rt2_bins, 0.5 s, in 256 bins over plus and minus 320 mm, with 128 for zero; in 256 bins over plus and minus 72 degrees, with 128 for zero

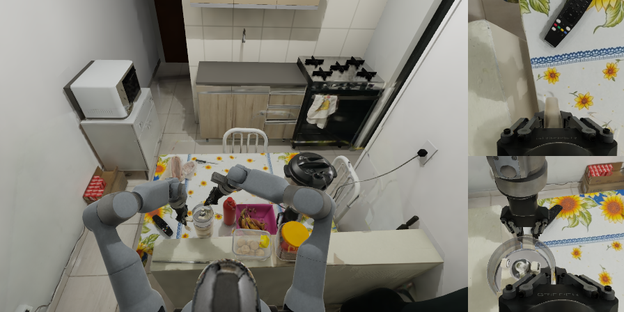R 538 104 307, 8 54 -84, 99 -14 0, 7. L 502 211 184, -2 -9 -100, 99 -14 0, 23. Camera -101 3 1313, 70 -4 -72, -3 -100 3

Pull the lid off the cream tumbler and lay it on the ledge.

0 112 122 128 128 128 128 255 128 128 132 128 128 128 134
